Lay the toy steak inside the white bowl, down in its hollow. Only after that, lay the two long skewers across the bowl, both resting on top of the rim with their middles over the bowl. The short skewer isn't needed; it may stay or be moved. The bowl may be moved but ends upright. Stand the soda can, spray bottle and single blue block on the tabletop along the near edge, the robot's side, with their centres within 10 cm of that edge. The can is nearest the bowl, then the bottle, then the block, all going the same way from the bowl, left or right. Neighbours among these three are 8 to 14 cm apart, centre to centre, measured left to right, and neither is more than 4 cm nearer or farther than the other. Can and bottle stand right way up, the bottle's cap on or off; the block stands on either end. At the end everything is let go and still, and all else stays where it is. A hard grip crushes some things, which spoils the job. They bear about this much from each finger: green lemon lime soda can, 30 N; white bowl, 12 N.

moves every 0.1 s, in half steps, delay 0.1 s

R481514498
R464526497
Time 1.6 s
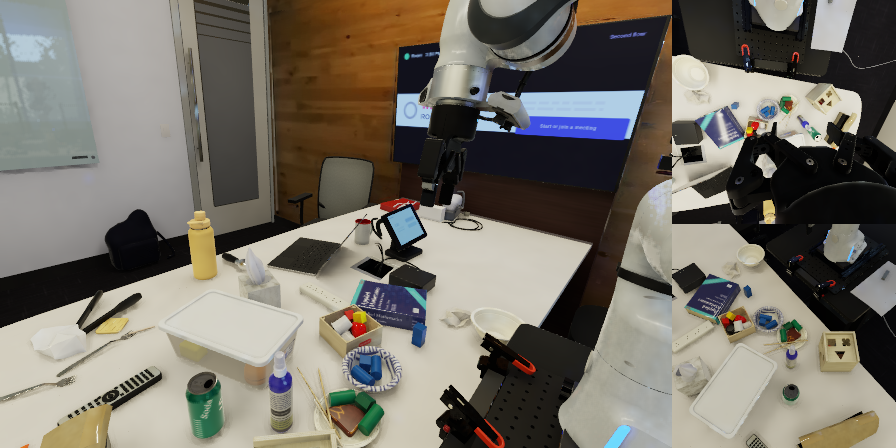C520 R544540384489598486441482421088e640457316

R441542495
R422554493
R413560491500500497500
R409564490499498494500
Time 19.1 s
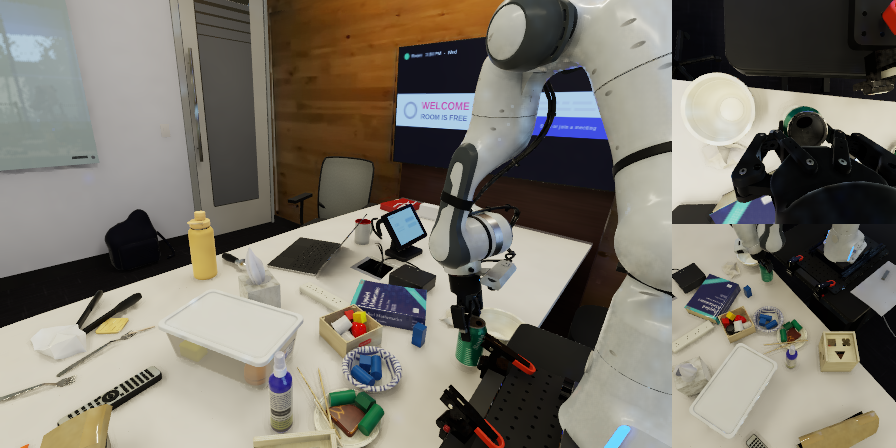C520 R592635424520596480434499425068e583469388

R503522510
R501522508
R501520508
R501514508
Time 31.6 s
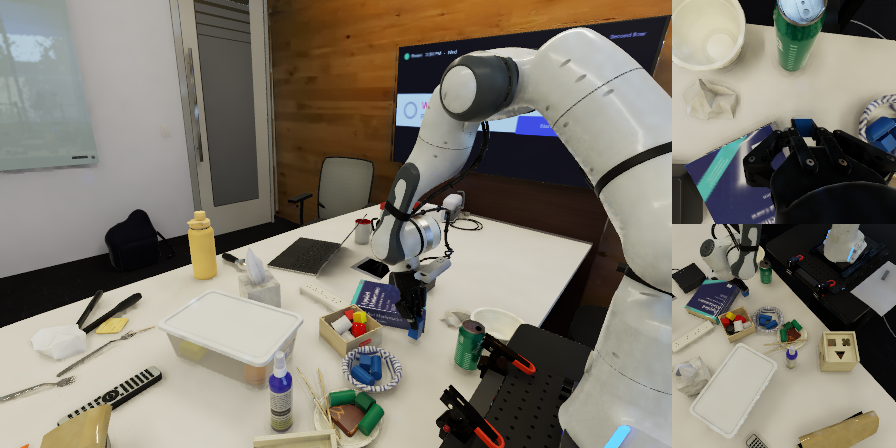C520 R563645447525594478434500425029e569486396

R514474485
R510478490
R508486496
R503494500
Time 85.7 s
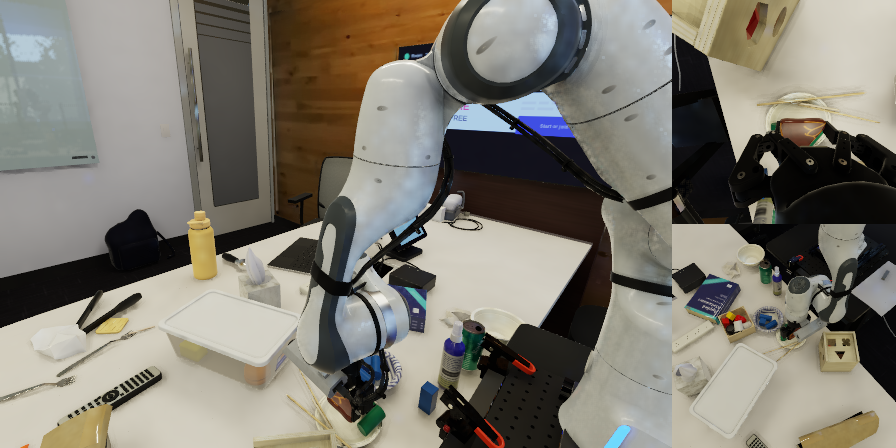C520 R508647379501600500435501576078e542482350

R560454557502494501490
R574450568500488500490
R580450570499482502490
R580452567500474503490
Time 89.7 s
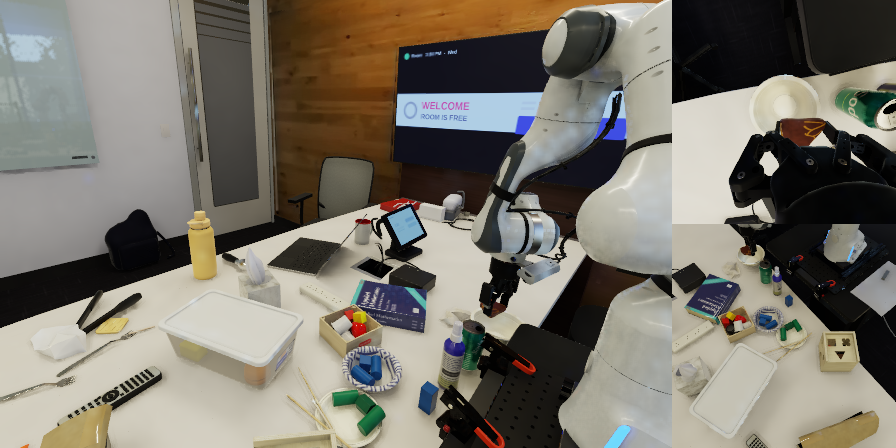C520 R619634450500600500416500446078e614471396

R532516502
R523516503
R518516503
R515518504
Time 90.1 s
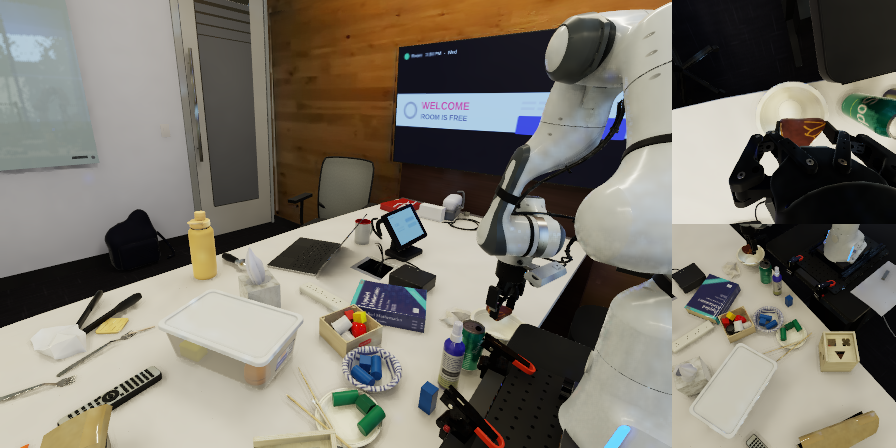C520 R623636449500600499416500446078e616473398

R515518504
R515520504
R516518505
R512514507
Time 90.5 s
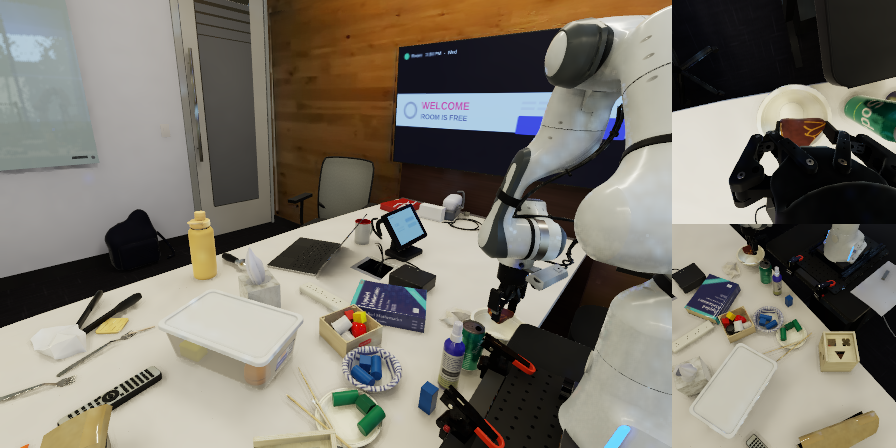C520 R624638449500600498416499446078e617475399

R509510507
R505506506
R505504506
R504502505
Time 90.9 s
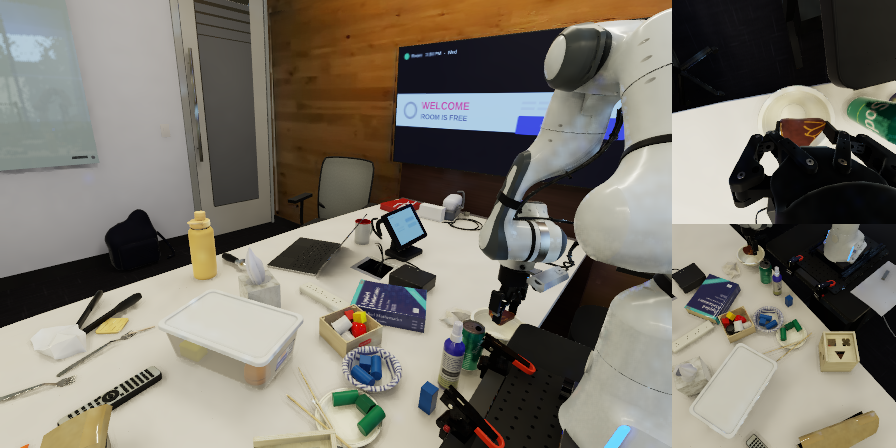C520 R625639449500600499416499446078e617476400

R505502504
R503502502
hold
hold
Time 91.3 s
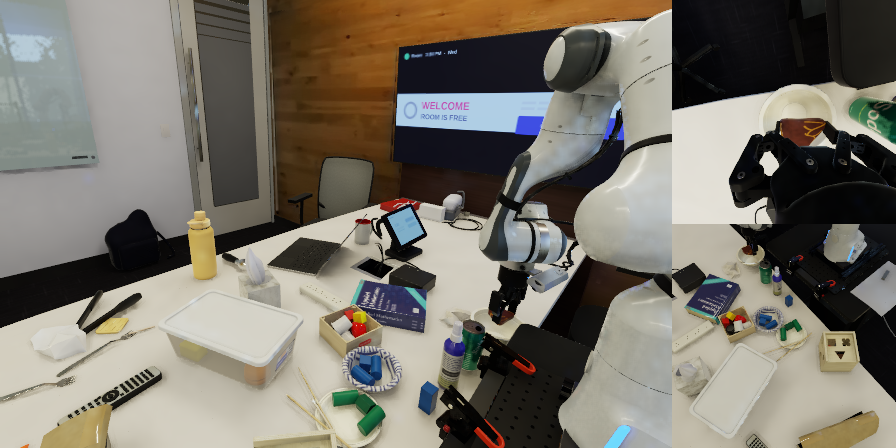C520 R625640450500600500417500445078e617476400

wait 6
R502514501
R504530505
R504544505
R504554505
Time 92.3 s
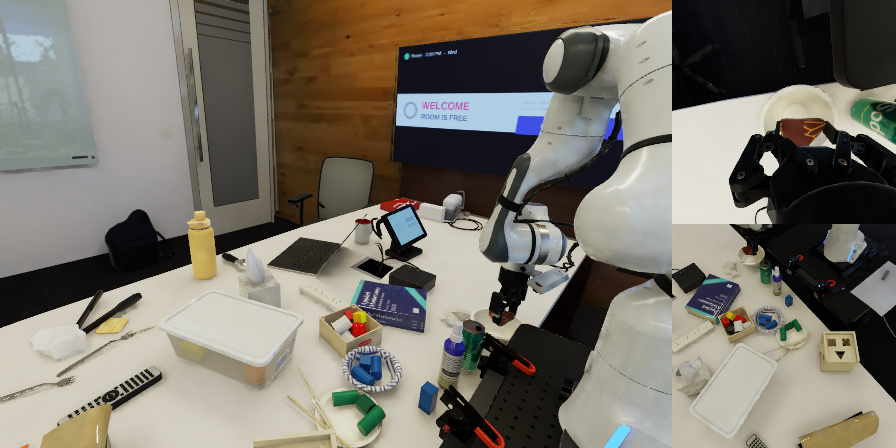C520 R626642450500600500417500445078e618478401

R502550504
R502544504
R501536506
R501528506
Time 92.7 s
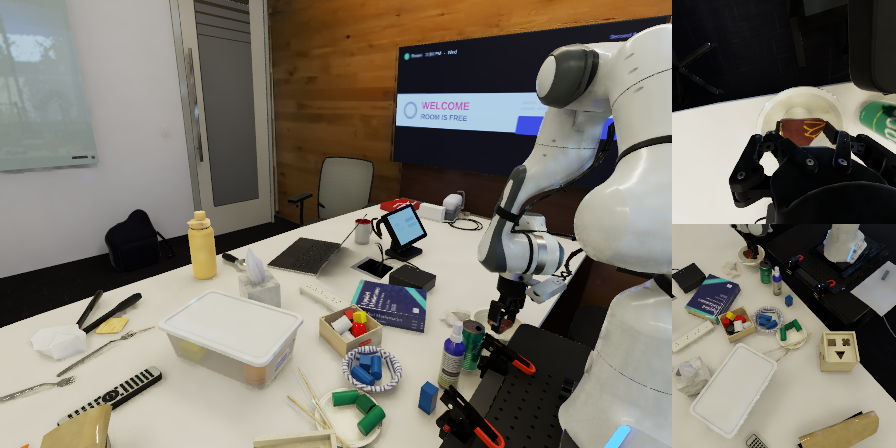C520 R626649450500600500417500445078e618483405

R501524506
R500520503
R500520503
R500520503
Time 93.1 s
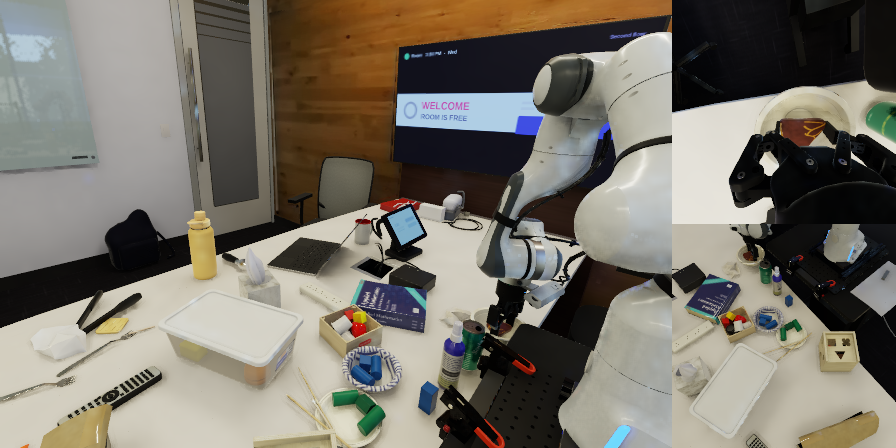C520 R626652450500600500417500445078e619486407

R500518503
R499512502
R500506500
hold
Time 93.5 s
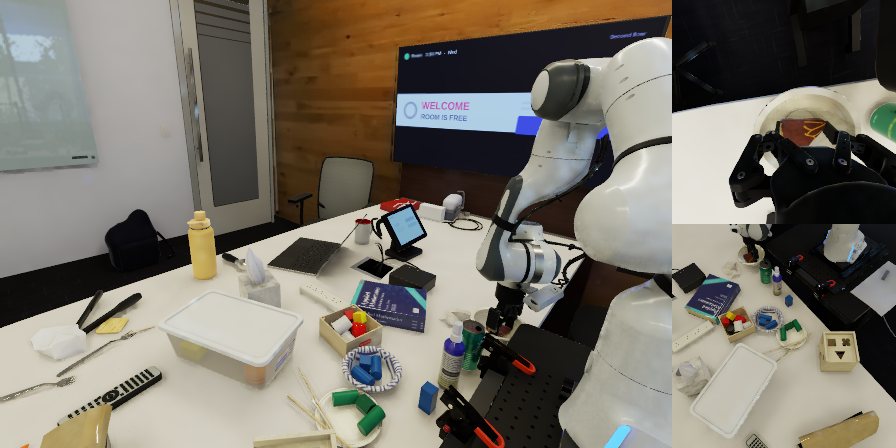C520 R626654450500600500417500445078e619488408

hold
hold
R500500500500500500514
R500500500500500500506
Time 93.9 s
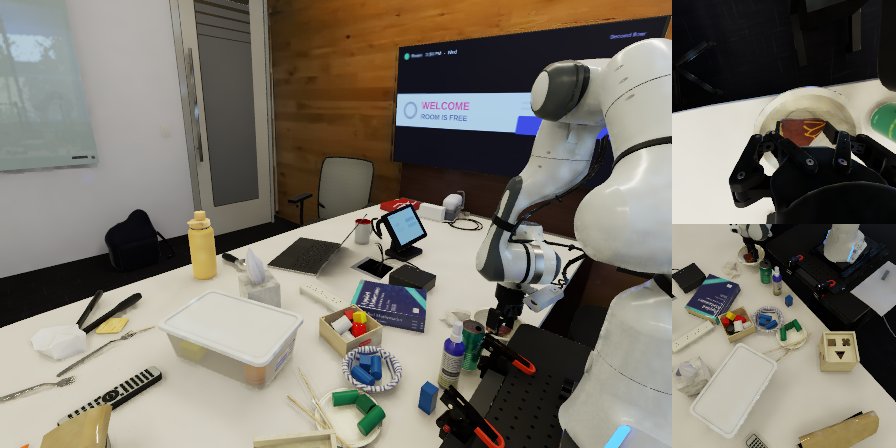C520 R626654451500600500417500445078e619488408

R500500500500500500506
hold
hold
hold
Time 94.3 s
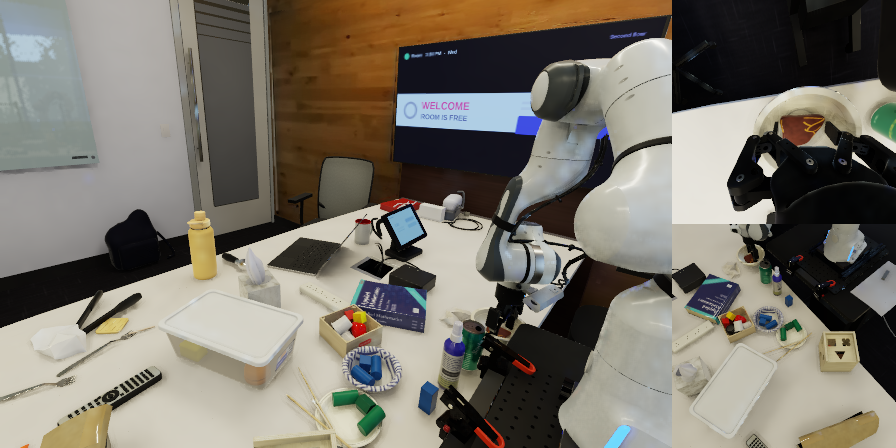C520 R626654451500600500417500445083e619488408

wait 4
R500478500
R500456500
R498414499
R496376495
R470354474
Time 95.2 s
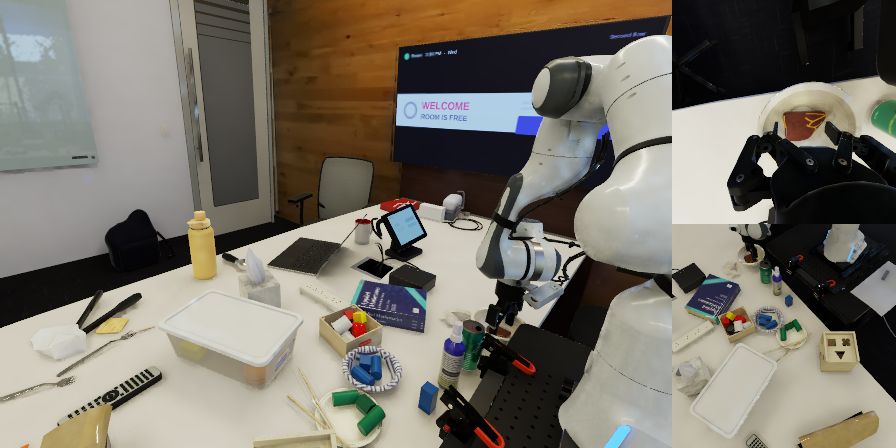C520 R627649453501600502417502445083e618483405

R445348457
R421368442496498502500
R407392433
R409416432493502502500
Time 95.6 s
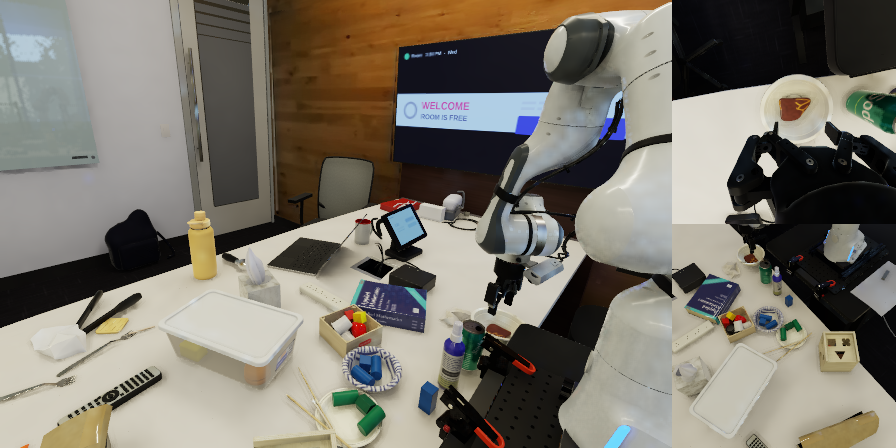C520 R619631451501600502418502442083e613471395

R409434432493502502473
R409444435496502502473
R411450439496502502475
R409458437496502502486
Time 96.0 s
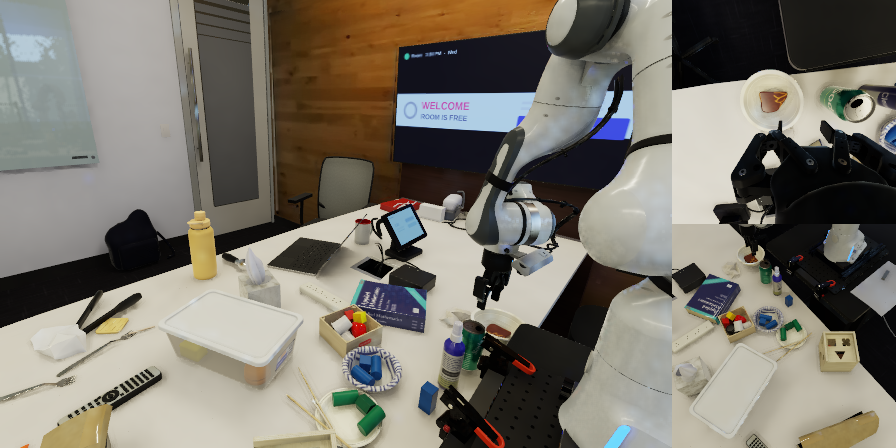C520 R607625445500600501420501440060e607464388

R409464437
R411468439497502500500
R411476439
R410480440497502500500
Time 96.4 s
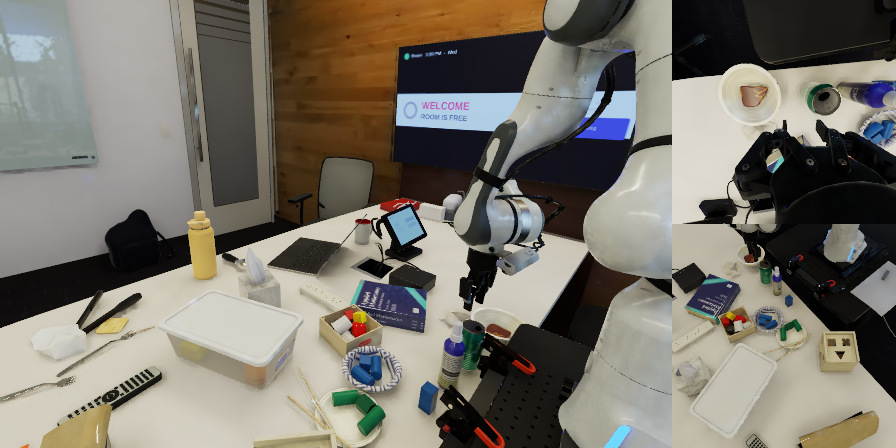C520 R593623439500600500421500439056e601461384

R416484442499500502500
R416488445
R418492446500500500500
R415496447
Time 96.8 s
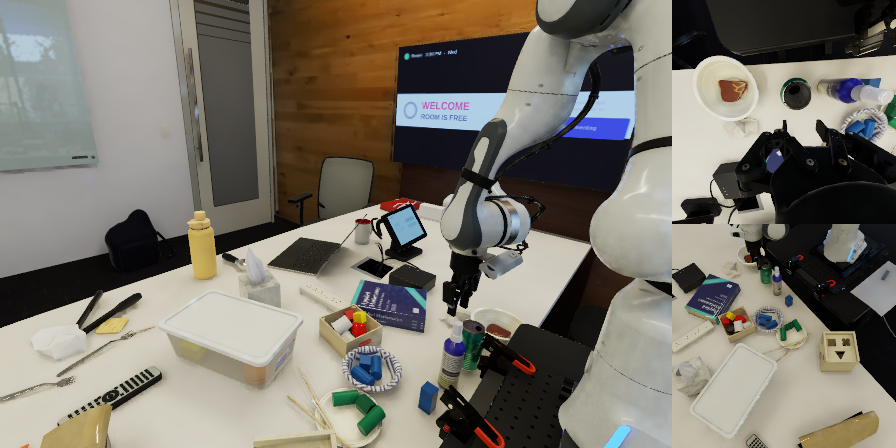C520 R581623432500600499423500436056e595460381

R415500447500500500500
R416502448
R420506450502500501500
R420508453
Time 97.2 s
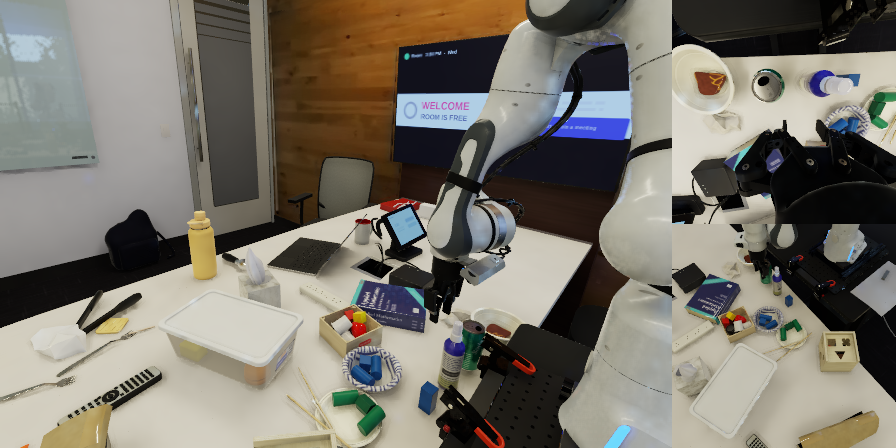C520 R567624426500600500425500434056e589460379

R420510453500500500500
R418512452
R417512453500500500500
R416512458
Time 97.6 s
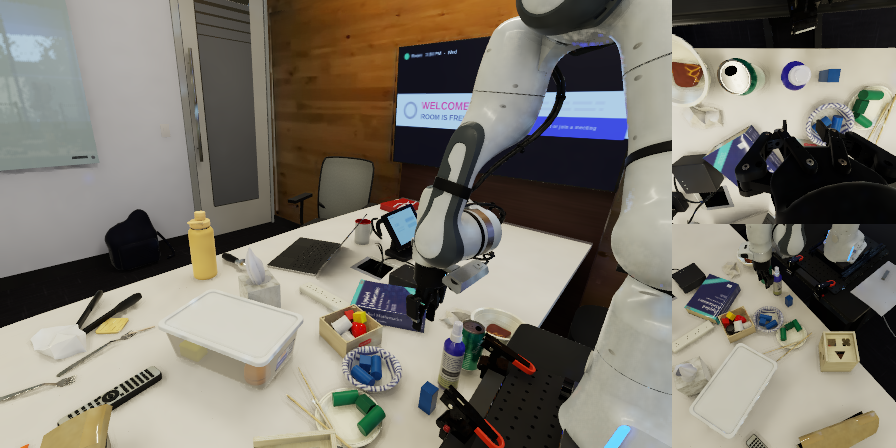C520 R555625419500600500427500432056e583461377

R417512461500500500500
R415512462
R415514462500502500500
R415514462498502499500
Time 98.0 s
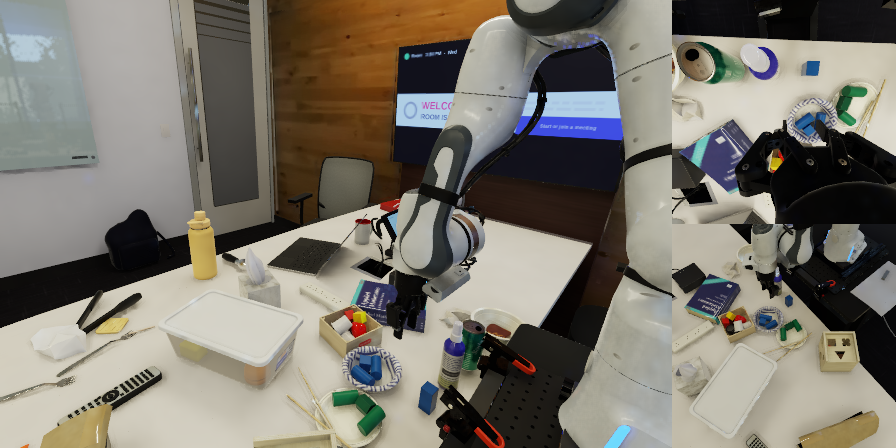C520 R542626412499600500429500430056e576462374

R417516461
R417518461500502497500
R419518460
R418518459498502496500
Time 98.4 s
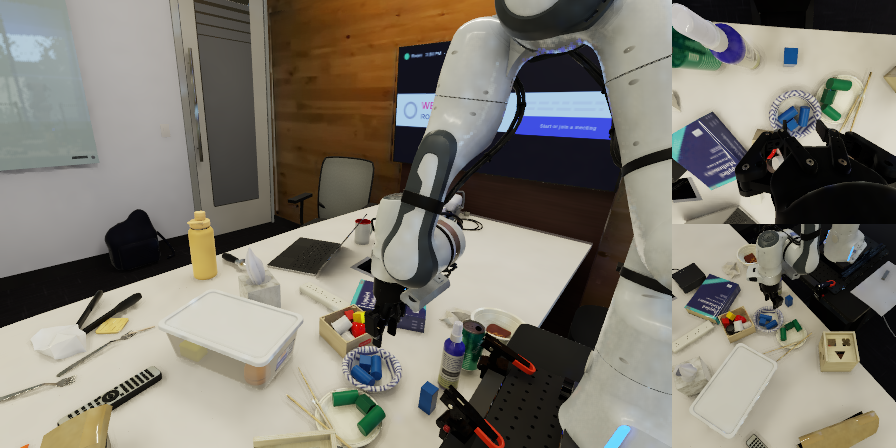C520 R529628407498600501431500428056e569465372

R419518457
R419520457495504496500
R419520460495504496500
R419522460496504495500
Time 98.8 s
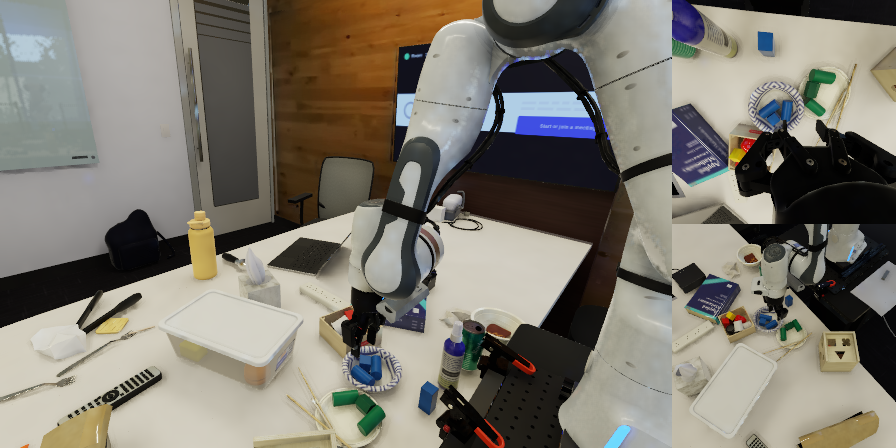C520 R517629401498600501432500426056e562468368

R419524457496504495500
R418526456496504495500
R418528456496506495500
R419530457498506496500
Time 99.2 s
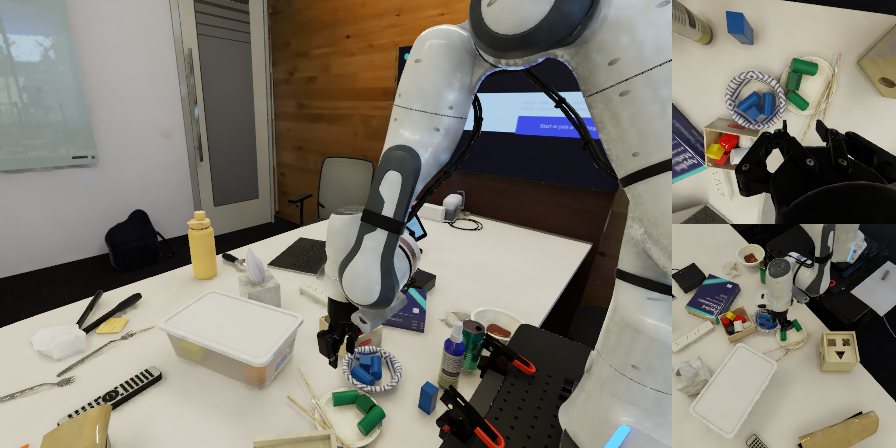C520 R504632395498600501434500425056e556472365

R424532461498506496500
R446526471498506496500
R456528476496508495500
R463528479496508495500
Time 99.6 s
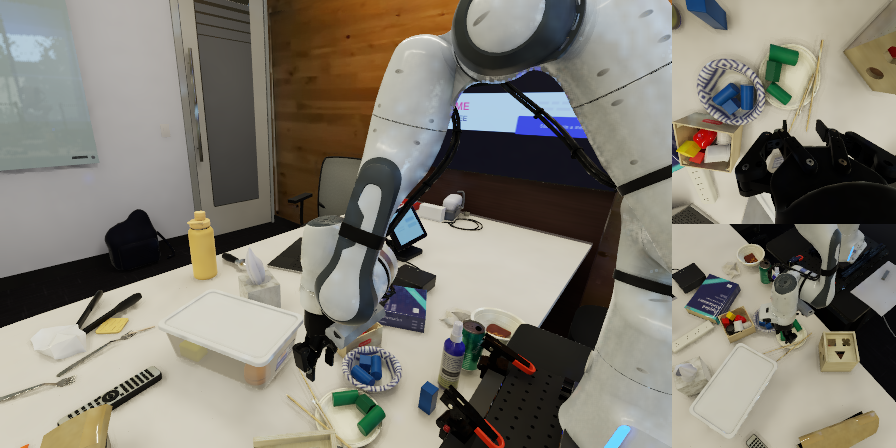C520 R494636390498600501434499425056e550476363

R466526481496508495500
R469524481496508495500
R478518483496508495500
R484518485496506495500
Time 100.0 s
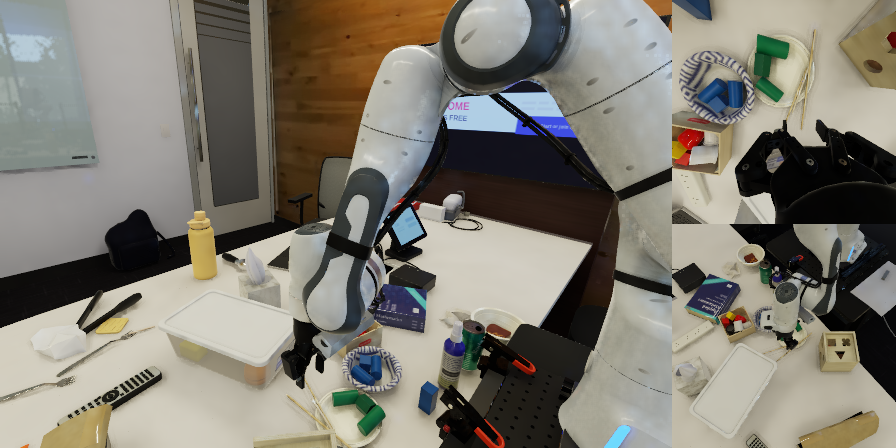C520 R489639388498600501434499425056e547480362

R488518486498506496500
R491518485498506496500
R491520485498508496500
R490520487498508496500
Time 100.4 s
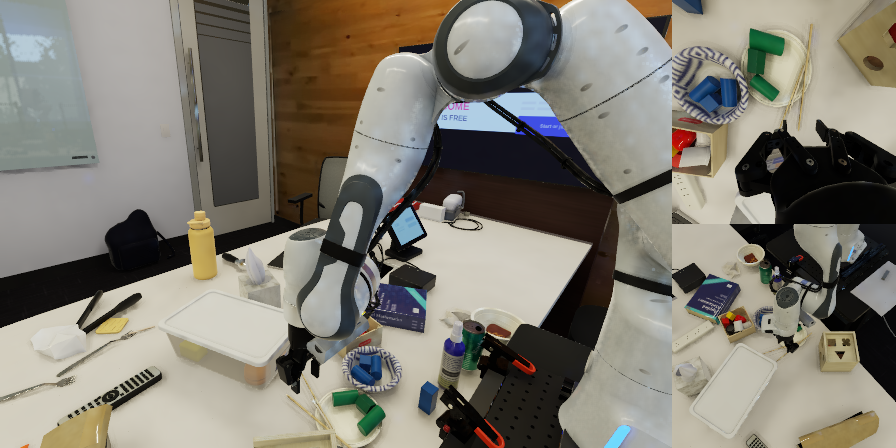C520 R488641387498600501434500425056e545482362

R491518488498508496500
R493514489498508496500
R496508492498506496500
R499504492498506496500
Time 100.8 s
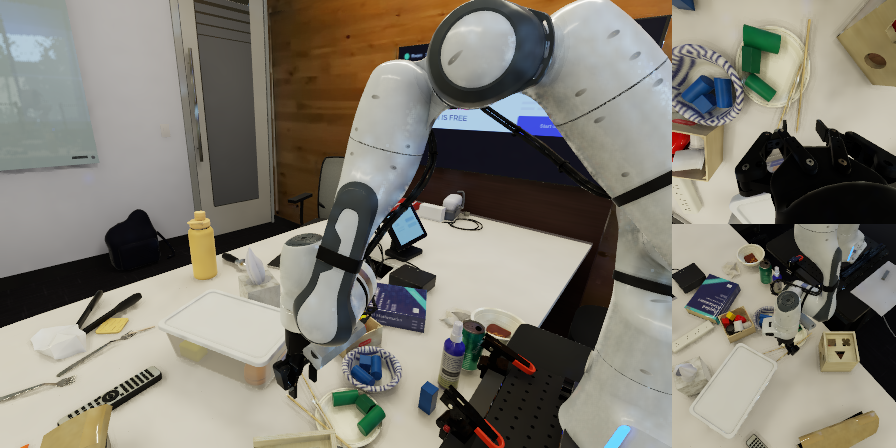C520 R486643387499600501434500425056e544484362

R501502493498506496500
R502502491498506496500
R502500491498506496500
R502500491497506498500
